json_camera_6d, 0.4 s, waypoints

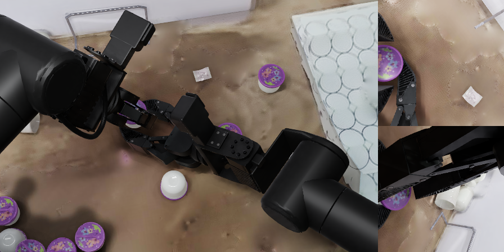R -97 -16 889, -78 -26 57, 51 -80 33, 46. L -99 -27 861, 17 9 98, 86 47 -19, 59. Camera 828, 0 -39 -92
{"right": {"position": [-0.097, -0.016, 0.889], "rotation": [-0.366, -0.545, -0.754, 0.508, -0.796, 0.329], "gripper": 0.046}, "left": {"position": [-0.099, -0.027, 0.861], "rotation": [0.480, -0.877, 0.000, 0.861, 0.471, -0.192], "gripper": 0.059}}

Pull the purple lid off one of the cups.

{"right": {"position": [-0.096, -0.016, 0.890], "rotation": [-0.365, -0.547, -0.754, 0.516, -0.793, 0.325], "gripper": 0.040}, "left": {"position": [-0.099, -0.028, 0.859], "rotation": [0.479, -0.878, -0.002, 0.861, 0.470, -0.191], "gripper": 0.044}}
